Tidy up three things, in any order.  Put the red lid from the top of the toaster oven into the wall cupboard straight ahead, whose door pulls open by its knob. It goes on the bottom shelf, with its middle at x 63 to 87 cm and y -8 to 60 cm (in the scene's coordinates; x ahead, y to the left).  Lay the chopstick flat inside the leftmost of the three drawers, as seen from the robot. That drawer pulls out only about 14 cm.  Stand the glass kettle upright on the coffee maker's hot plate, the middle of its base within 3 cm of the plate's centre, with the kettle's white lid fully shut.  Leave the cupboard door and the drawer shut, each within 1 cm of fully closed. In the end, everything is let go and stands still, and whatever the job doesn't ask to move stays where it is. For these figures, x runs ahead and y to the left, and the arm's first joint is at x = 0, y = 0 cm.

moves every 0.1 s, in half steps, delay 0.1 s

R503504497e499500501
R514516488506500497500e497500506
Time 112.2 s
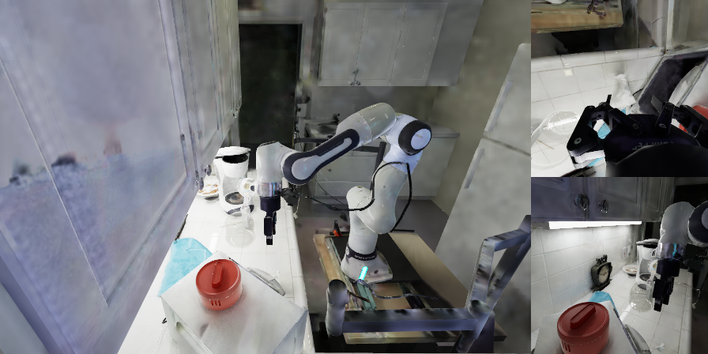C526 R507652423504596471487472405088e619560463

R530534476512498492500e493500513
R548552463521498489500e488498522
R565570454529498489500e481498529
R577582449534498490500e474498533
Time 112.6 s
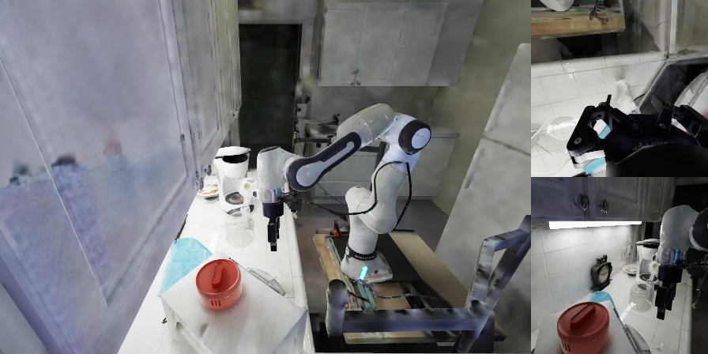C526 R511655420507597475487476404088e619560464

R587590447538496494500e469498534
R594594448540494499500e464500532
R599594453540492504500e460500528
R599590455539490509500e458500521
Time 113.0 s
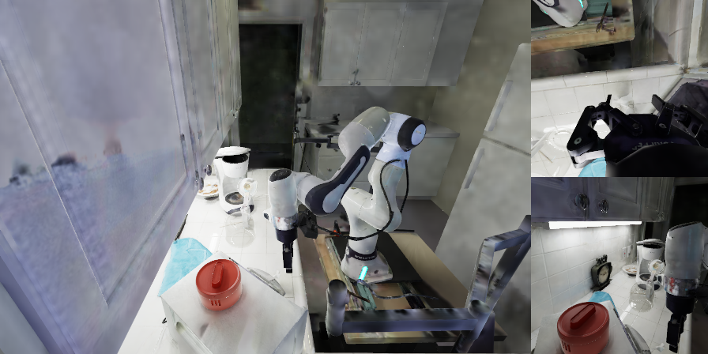C526 R526670410512599496490498401088e614559469

R596584461536488514500e458500516
R589576468532488516500e459500511
R578566475525488518500e462500506
R566556482520488516500e466500504
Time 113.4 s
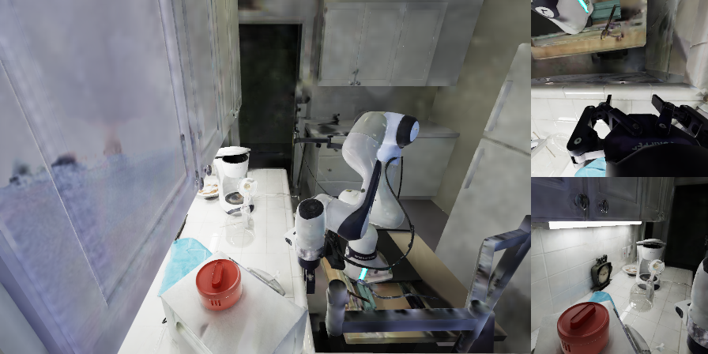C526 R539681404507599514496514401088e609559470

R550542487513490515500e473500502
R531528493509494511500e482500502
R514514497504498507500e489500503
R501506501
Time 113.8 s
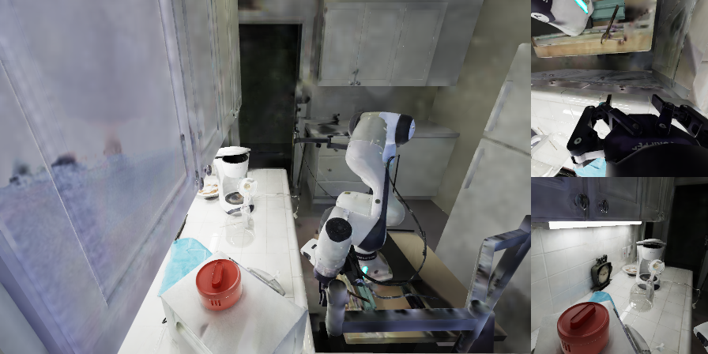C526 R549689401499597524501524403088e605559470

R494502503
R494500503
R494500503
R496500502
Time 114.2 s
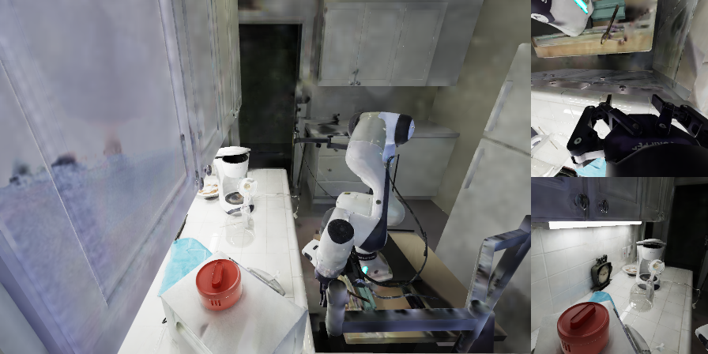C526 R550689401498597524501524403088e604559470

hold
hold
hold
R503530503502498504472
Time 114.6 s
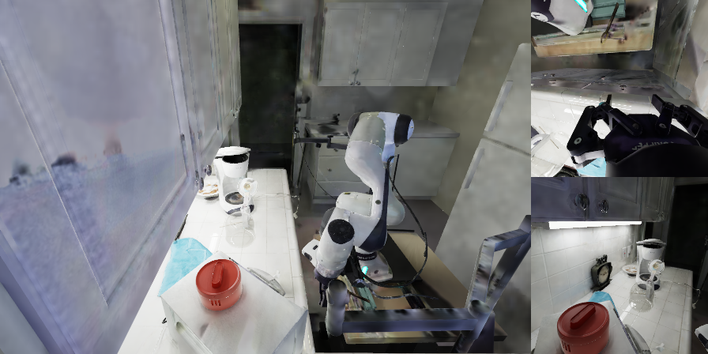C526 R549689402497597524500524403088e604559470

R506560505503498508472
R510586510505496513474
R510574510506498508484
R508576515506496514493
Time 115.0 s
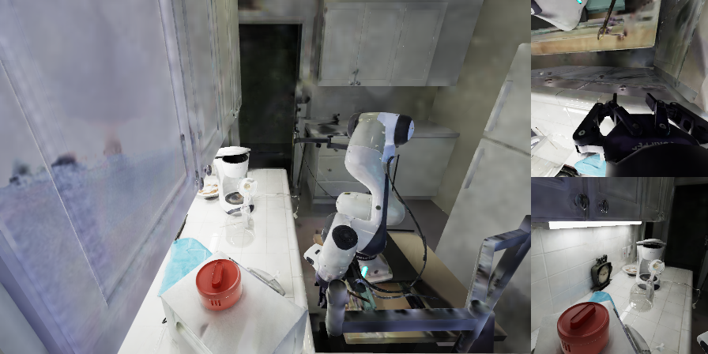C526 R550696402493597524500525403063e602559467

R502578518505496518500
R501582523502494521500
R500588533501494525500
R496592540498494528500
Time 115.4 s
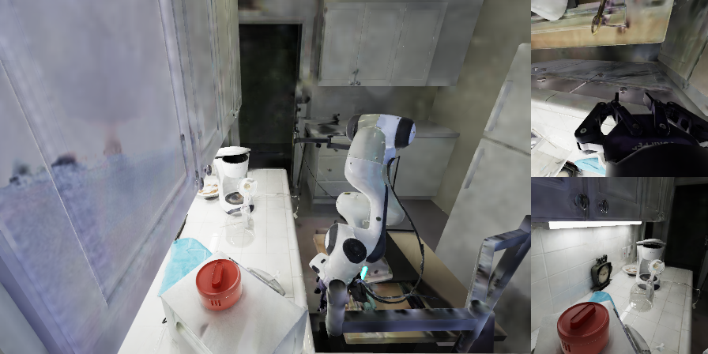C526 R550707405482595525501526403059e599559459

R496582540498494526500
R491584539498494528500
R484582535498494531500
R482570525498494526500
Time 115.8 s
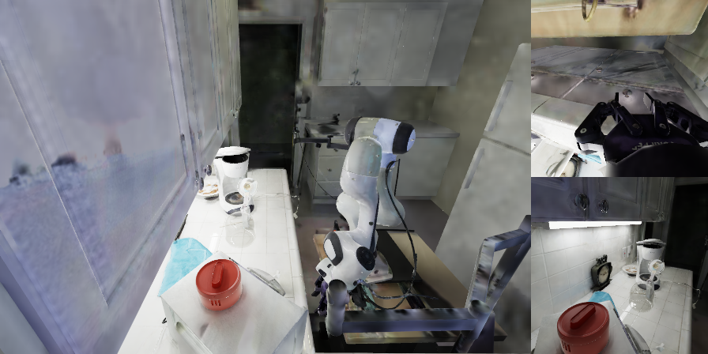C526 R549719411465591523501525403059e595561450

R469560512499494524500
R457548499499496521500
R449536493501496523500
R450532495502496521500
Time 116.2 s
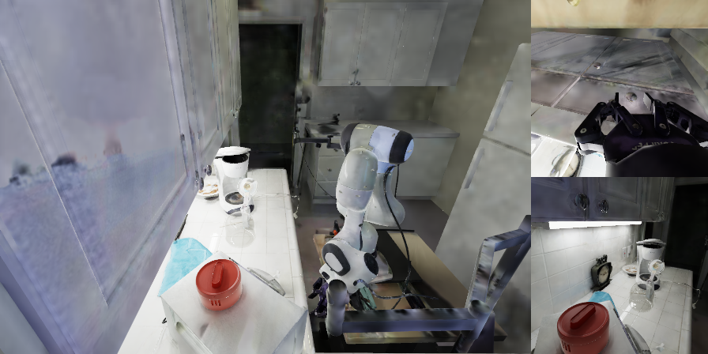C526 R546726414454586520501523403059e589564440

R457528496502496518500
R466524496502498515500
R472520495502498513500
R477518495503498511500
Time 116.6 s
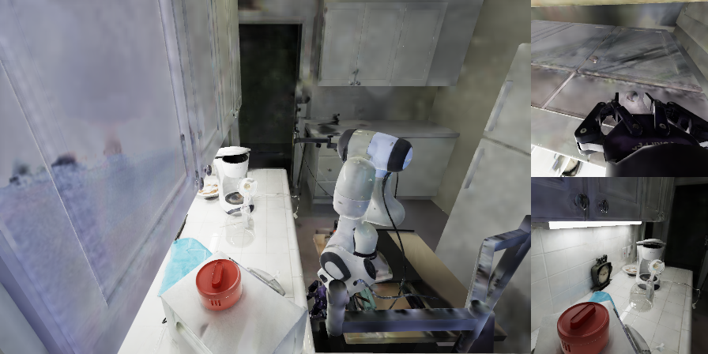C526 R541730415447583519501523403059e586567433

R479518497503498511500
R480518498503498511500
R481518496502498510500
R486514495502498507500
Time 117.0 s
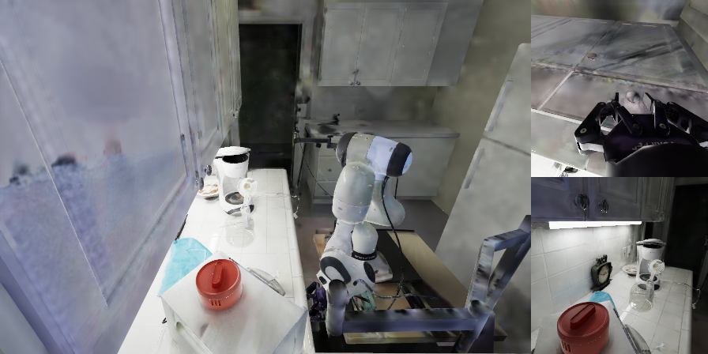C526 R539732415444581519500523403059e584569430

R488508495503498506500
R490504493
R493502493
R494502495
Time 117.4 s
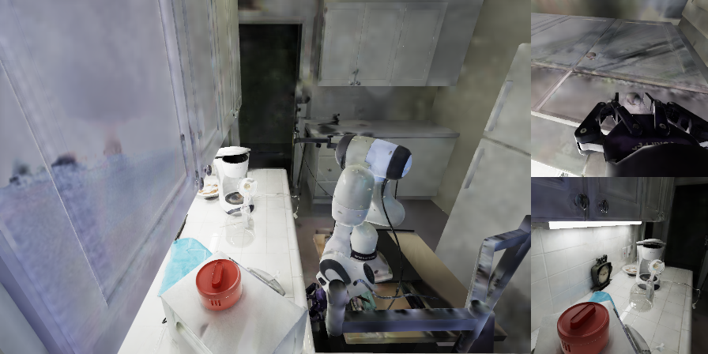C526 R538733415443580519500524403059e583570428

R494502495
R496502496
R496502499
hold
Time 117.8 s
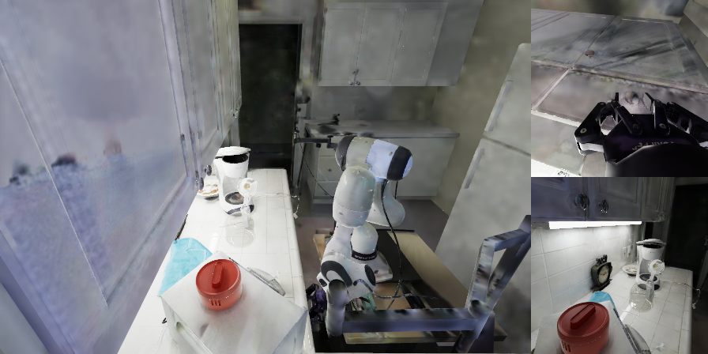C526 R537733414442579519501524403059e583570427

hold
hold
hold
hold
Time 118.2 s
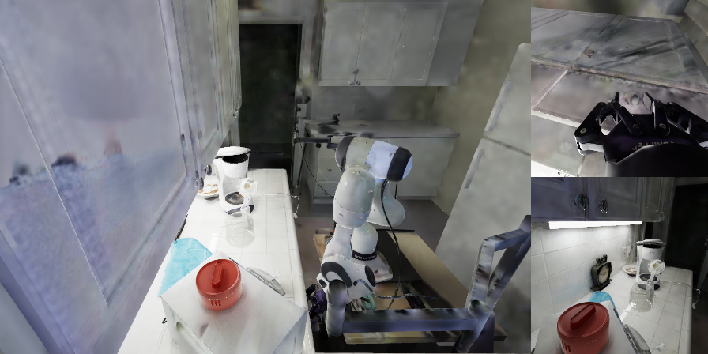C526 R537734414441578520501525403059e583571426

hold
hold
hold
hold
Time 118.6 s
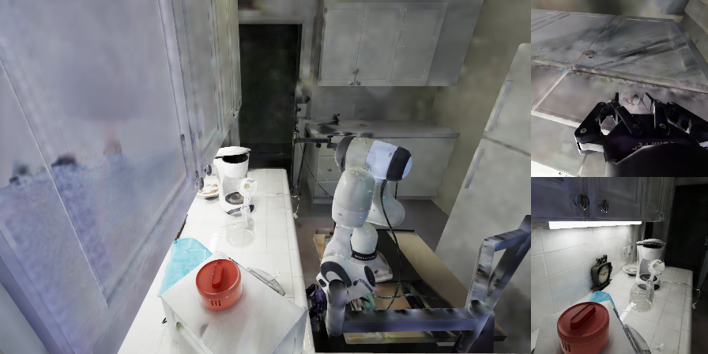C526 R537734415441579520500525403059e583571426

R501498499500498500460
R500498500500498500460
R500498500500498500460
R500498500500498500460
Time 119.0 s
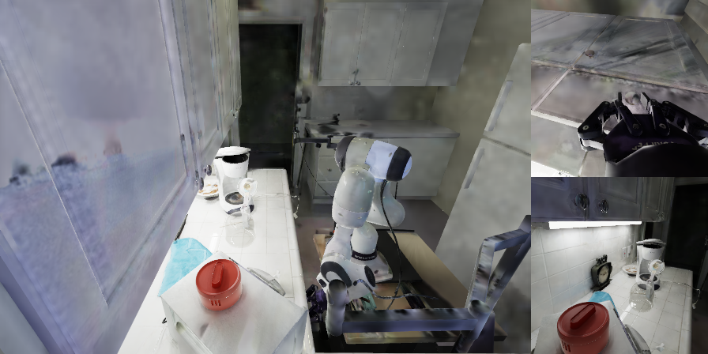C526 R537734415441579520500525403043e583571426

R500498500500498500462
R500498503500500500467
R500498503500500500467
R500498503500500500467
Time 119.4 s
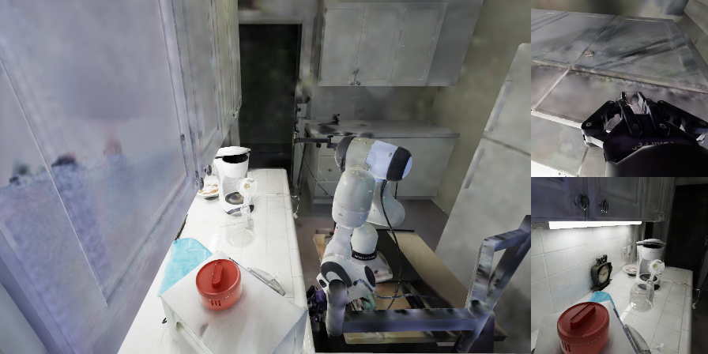C526 R537734414441579520500524403033e583571427

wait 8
R524498503500500492490
R548500504499502486490
R572500504498504479490
R592500504499506472490
R606500503499506469490
R611500505499506469490
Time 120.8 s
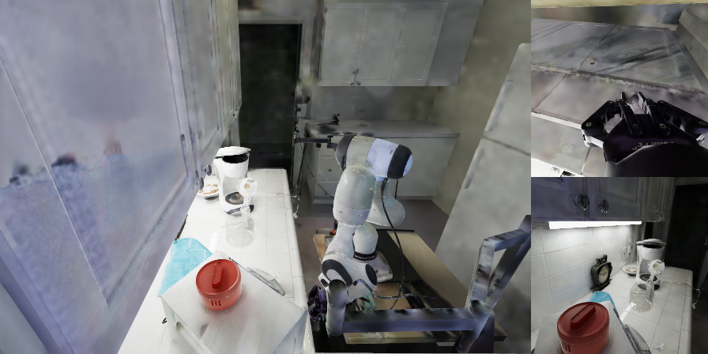C526 R543734414447582521500524403033e584569428

R611500505497506468490
R609500503497508468490
R584500504499506475490
R578500504498504476490
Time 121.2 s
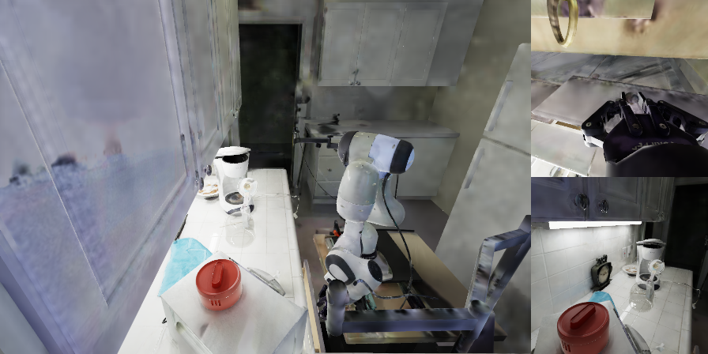C526 R555734414459589522500524403033e586567431

R571500503499504477490
R571500503499504477490
R560498504498504482490
R554498504498504485490
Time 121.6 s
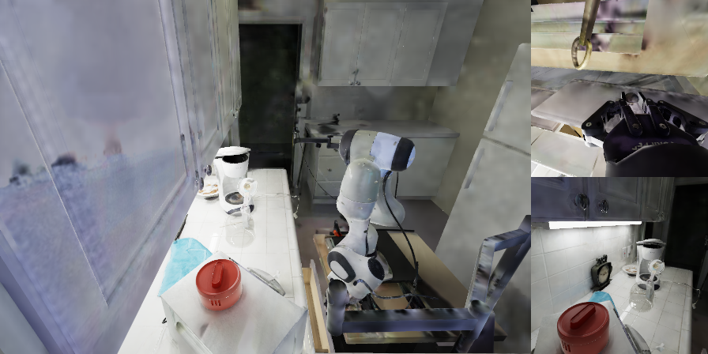C526 R562734414468592522500524403033e587566433

R548498504498502485490
R545498504498502485490
R544498503498502487490
R544498503498502487490
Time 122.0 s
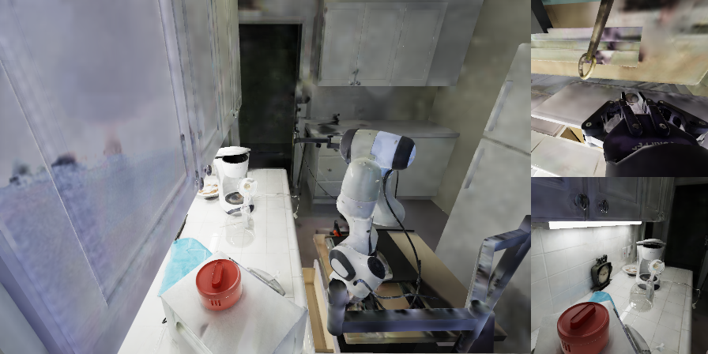C526 R566734414473594522500523403033e588566434

R543498504498502487490
R543498504498502487490
R535498503498502490490
R530498503498502490490
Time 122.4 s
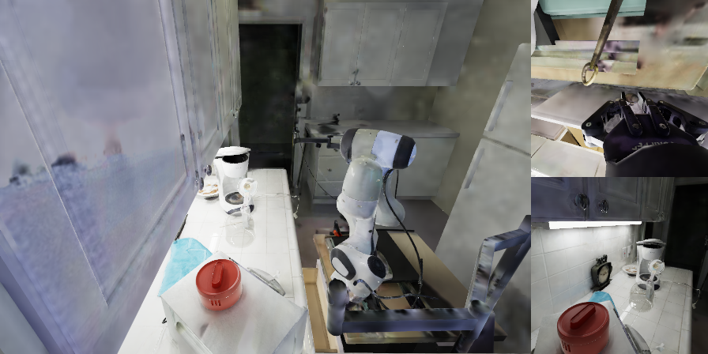C526 R570734414476595522500523403033e588566434

R524498503498502493490
R521498503498502493490
R519498504
R519498504
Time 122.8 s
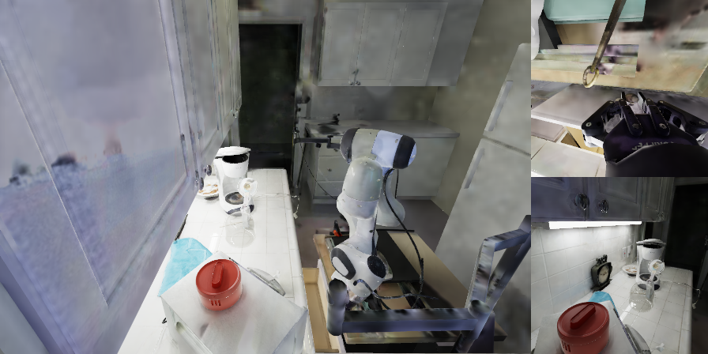C526 R571734414478595522500523403033e588565435

R516498504
R516498504
R513498504
R513498504
R513498504499500499519
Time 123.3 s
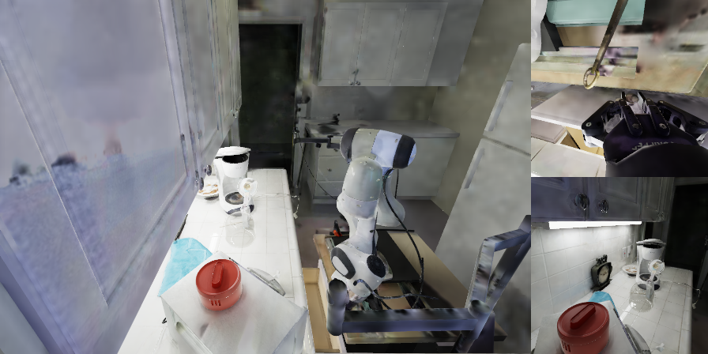C526 R571734414479595522500523403033e588565435

R513496504499500499519
R518472484501502490519
R518446460501504482513
R513416433498504476500e578462595
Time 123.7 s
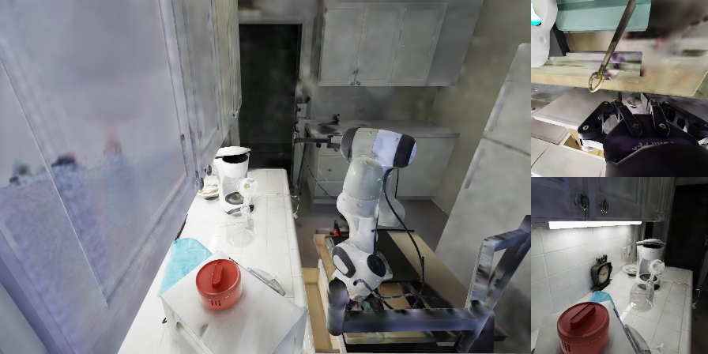C526 R573733415482595524500524403050e590565437

R513396425498504473500e589462613
R505372430496502475500e594466637
R502356433495502473500e589472648
R489344435492500476500
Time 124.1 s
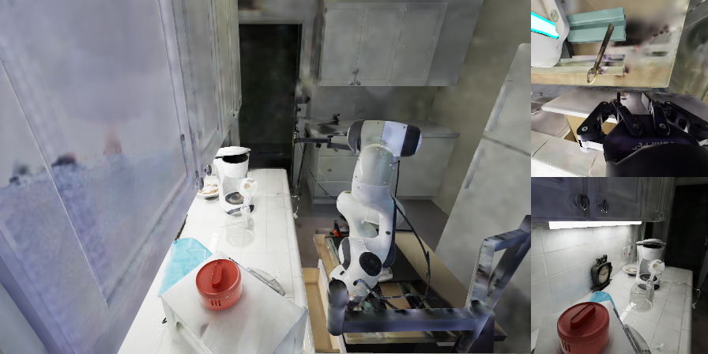C526 R574723408495597524498524403052e598561448

R475344441492500479500
R438360464492500488500
R407376482494500492500
R385386497496500496500
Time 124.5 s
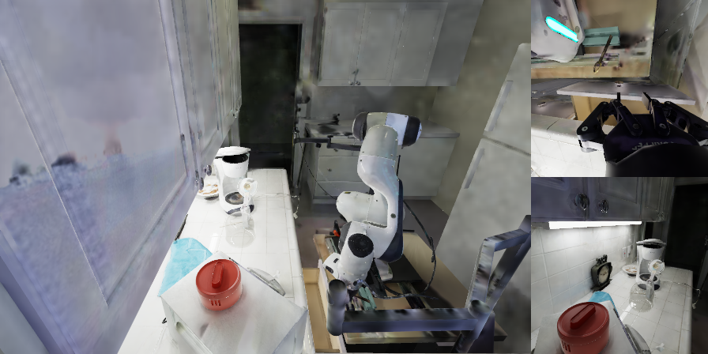C526 R569703402503598520500520402052e608559466

R373390505497500500500
R374380512496496504500
R383370517496492507500
R406356525495488512500
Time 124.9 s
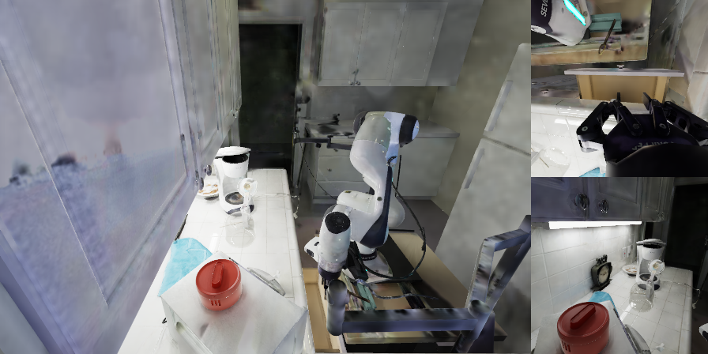C526 R553688403504599515501515401052e611560476

R426344532493486513500
R442334539492484517500
R452328543489482517500
R456326547489482517500
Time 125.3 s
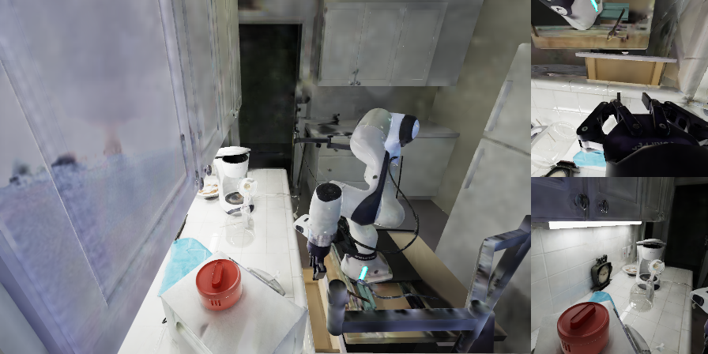C526 R543668407497599510508510401052e619564487

R459328550489482517500
R459328550489482517500
R459330550489482517500
R458330548489482517500
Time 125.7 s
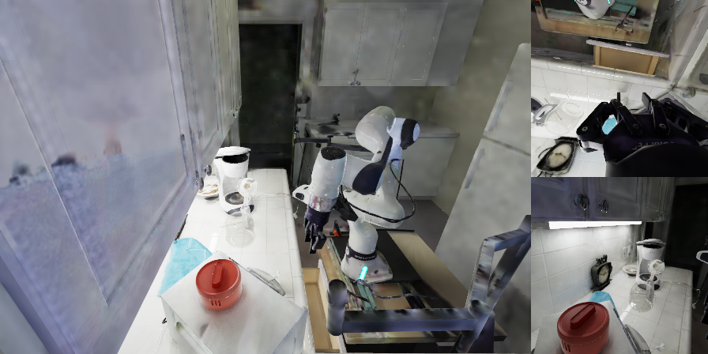C526 R539645414488599502517504402052e628572500

R457332550489482517500e503532547
R464376535495488512500e490516529
R474422522499494504500
R482462505
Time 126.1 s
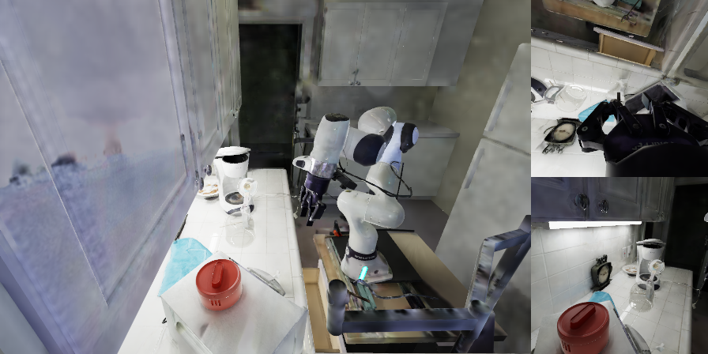C526 R535626420481598493525498403052e633578507

R483482498506500500500
R483486495507502498500
R481484496507502498500
R483484495506502500500
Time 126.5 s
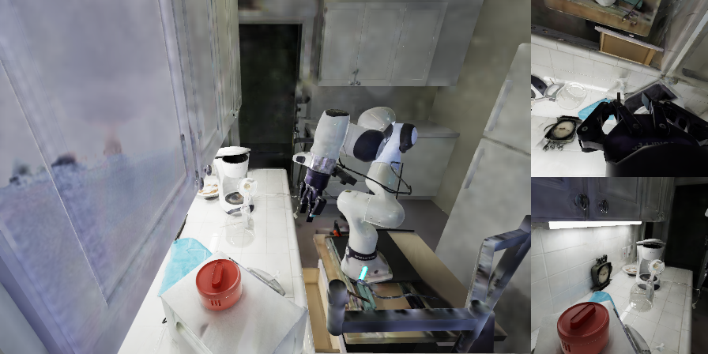C526 R535623421480598492527498404052e633579508

R486486495
R490492496
R496496499
hold
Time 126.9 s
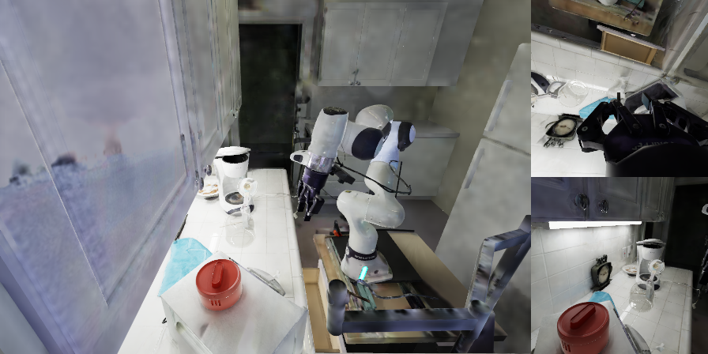C526 R533621421480598495527500404052e630577507

hold
R504500501
R504500501
R504500501
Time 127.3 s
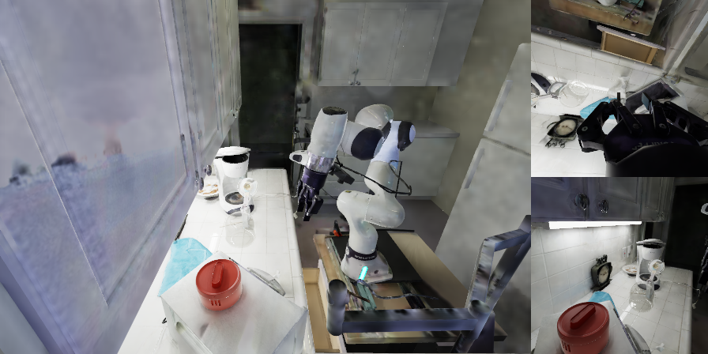C526 R532621420480598495525500403052e629576507

R504500501
R504500501
R504502501
R504502501
R504504501
R503504500
R503504500
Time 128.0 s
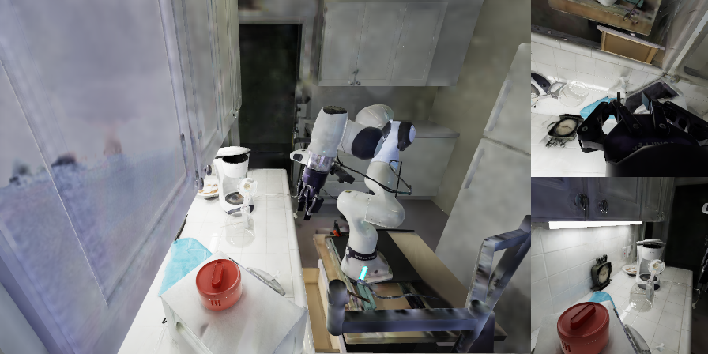C526 R533621421480598495526500403052e630577507

hold
hold
hold
hold
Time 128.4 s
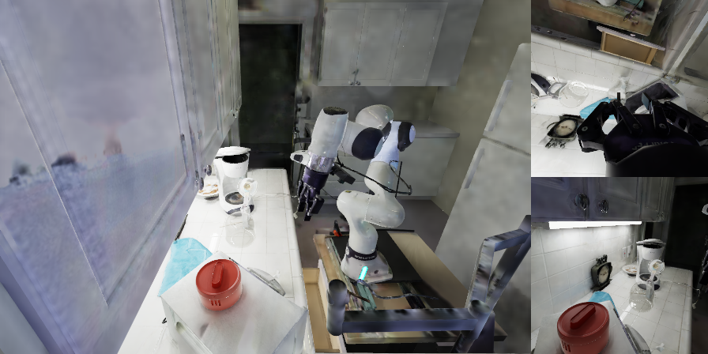C526 R533621421480598495526500403052e630577507

hold
R497500500500502497500e500496494
R493504507500508494500e504490484
R487508520498518487500e507482471
R480514533496530480500e511472450
R472518545495540470500e512460429
R462520555493550463500e505448406
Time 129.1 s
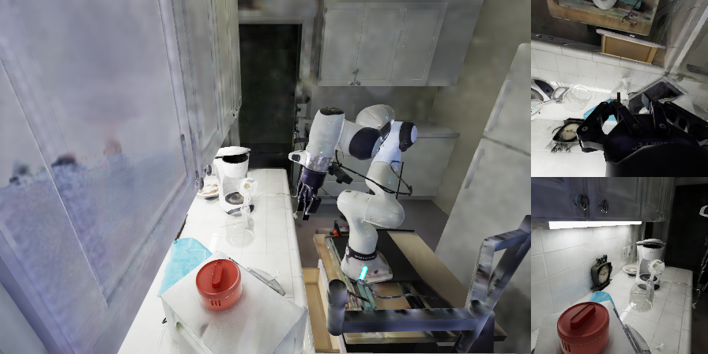C526 R532623424483598495517498402052e632576505

R456520562491560456500e493438390
R446520570487568452500e476434376
R440520576484574450500e457432370
R432520585478580447500e436434369
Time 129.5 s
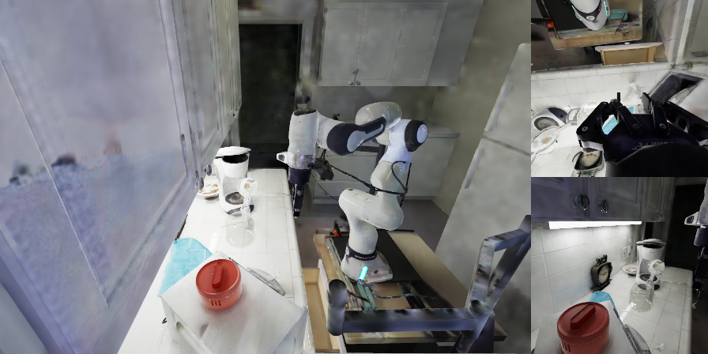C526 R528626434499600493488493401052e634571493

R427518593474586446500e415438374
R419516602470590447500e394444385
R414516613466594449500e375452403
R408516628460594452500e360462424
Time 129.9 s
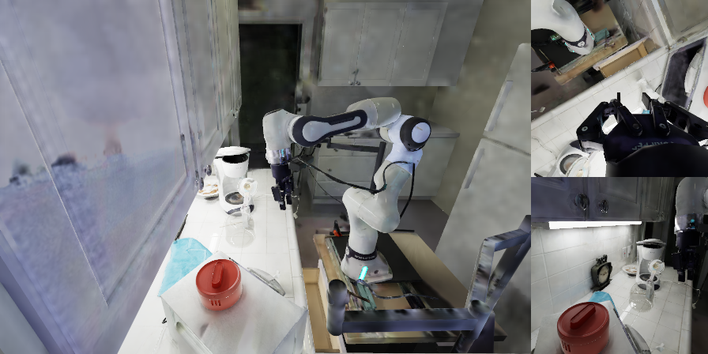C526 R520630449516596476446489417052e628563478

R406516642456596456500e348474449
R408514658453594462500e345486476
R413514673452594466500e346496501
R422514687451590473500e351506528
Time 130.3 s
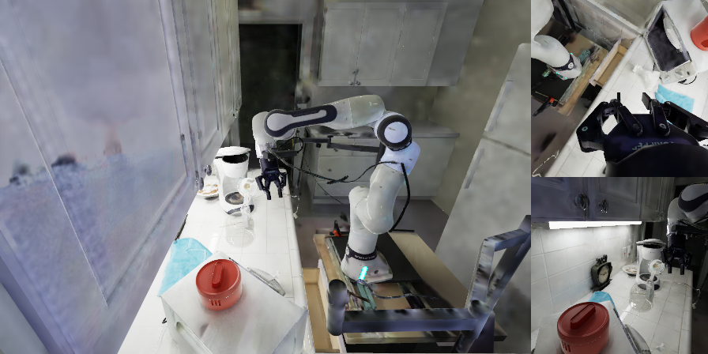C526 R511633469516584448412489454052e612559470

R432516696452586478500e363516550
R445516703453582483500e377524568
R459516702454576487500e393530580
R473516696459570492500e411534587
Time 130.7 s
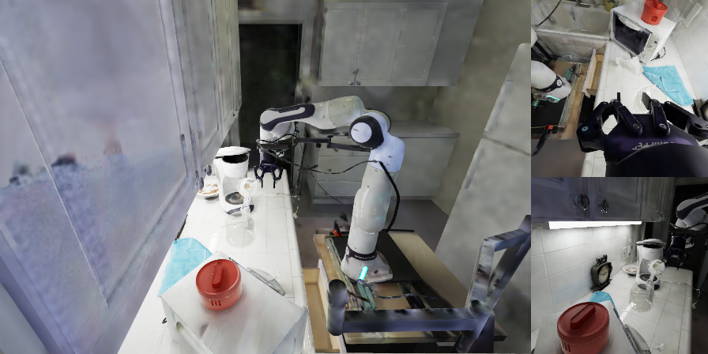C526 R504636497496569428400492499052e597560474

R485516686463562496500e427538588
R493514669467554497500e445538585
R498512643473544500500e458534578
R498510613479534499500e467530565
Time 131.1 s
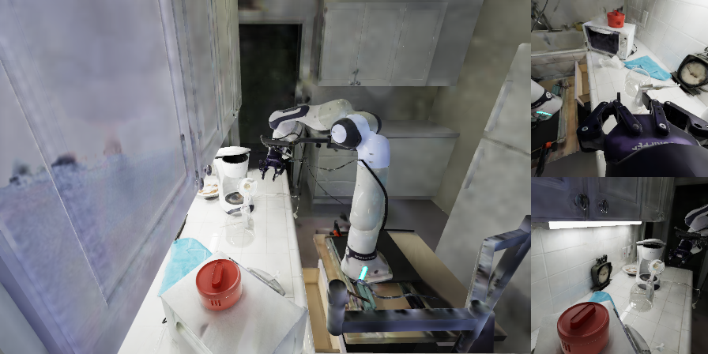C526 R504639522472556422405497531052e588564484

R496504581484524499500e476524549
R491500551490514499500e480518533
R487496532494508500500
R487494520494504500500
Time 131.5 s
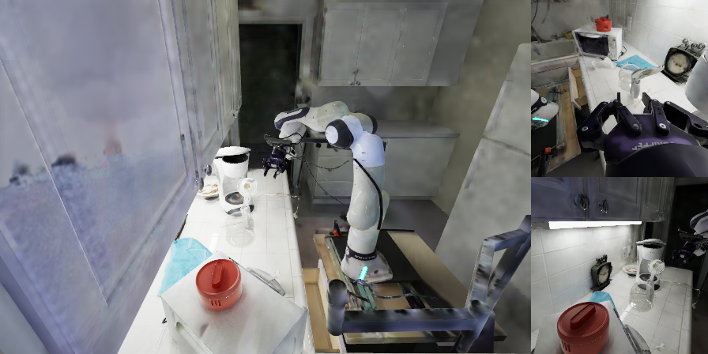C526 R506641533464551422409499542052e586567489

R488496519494504500500
R489496517494504500500
R491498519496504502500
R492500517
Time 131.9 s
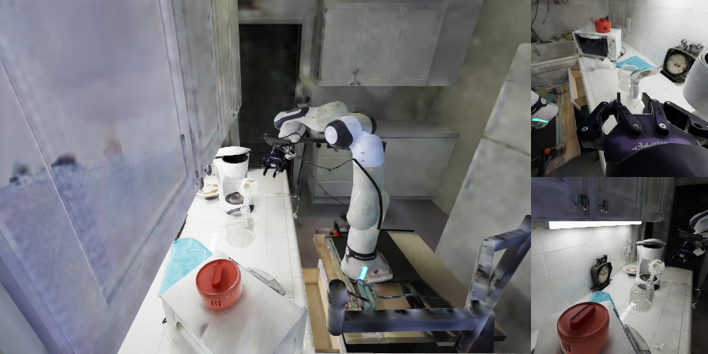C526 R505640533464551422409499542052e586567490

R498500514
R499500510
R502500504
hold
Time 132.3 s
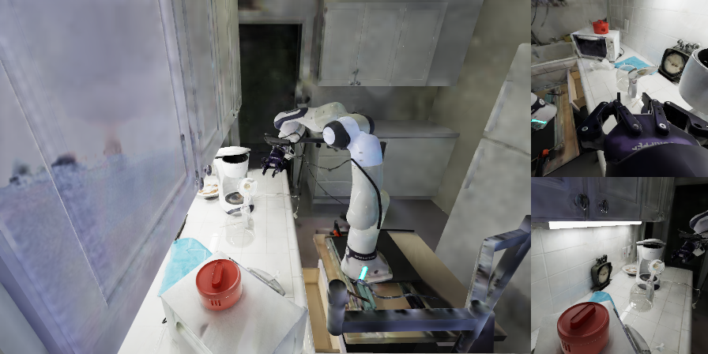C526 R504640535462549422410500543052e584568492

hold
hold
hold
hold
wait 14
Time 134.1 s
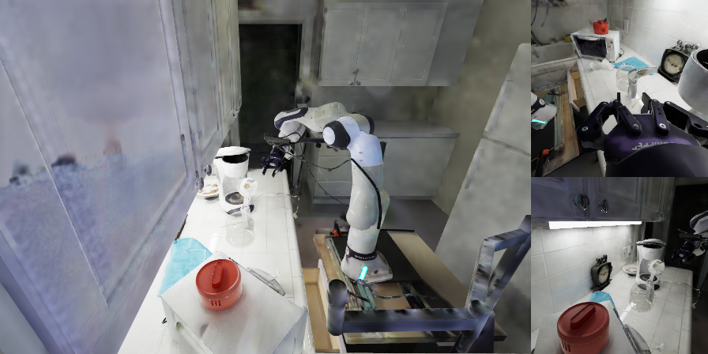C526 R504640535462549422410499543052e584568492

hold
hold
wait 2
R486526492496502502500
R471550481493504504500
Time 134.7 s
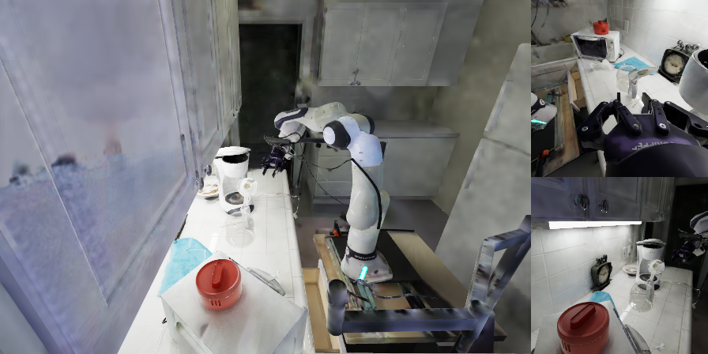C526 R504640535462549421410500543052e584568492

R465560479492506506500
R455576478490508507500
R450584478488508508500
R451578482489506509500
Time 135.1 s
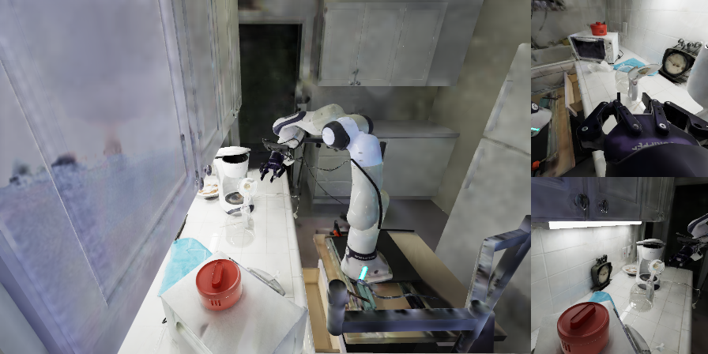C526 R501647530460545420411500545052e583568492

R450582483489506509500
R447586484489508509500
R451576488490508507500
R450580483489508509500
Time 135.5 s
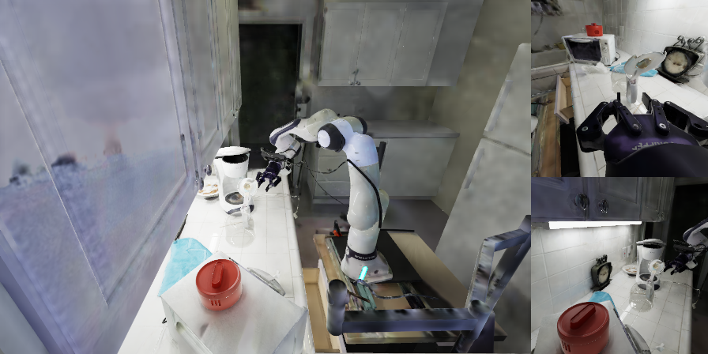C526 R495657526456538419412501547052e578571494

R448584482489508509500
R451578485490506507500
R450580481490506507500
R448580476490506507500
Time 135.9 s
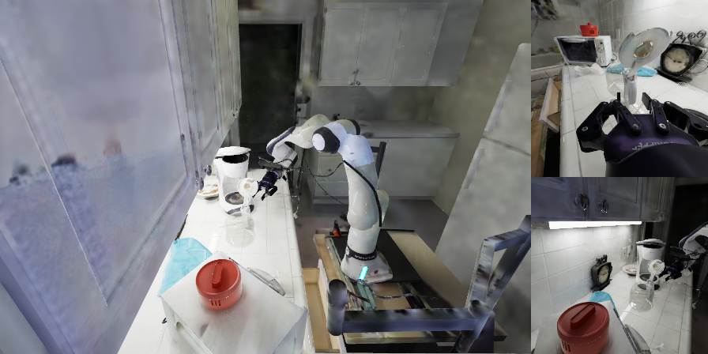C526 R489667522453532418413501550052e573575497

R454566482493506507500
R457556476496504504500
R459544473
R464532474
